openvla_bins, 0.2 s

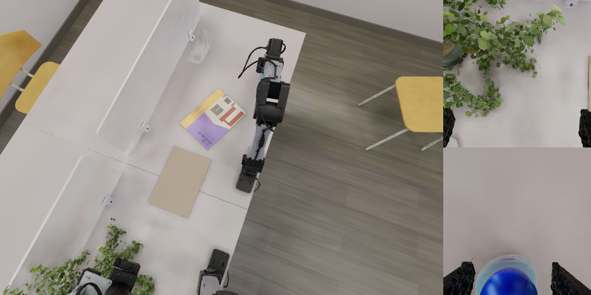R 220 -387 1139, 10 -28 95, 98 18 -5, 58. L -300 376 672, -43 10 90, 35 -90 27, 94. Camera 1059, 0 -29 -96

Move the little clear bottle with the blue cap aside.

128 129 128 128 128 128 158 128 128 128 128 128 128 255
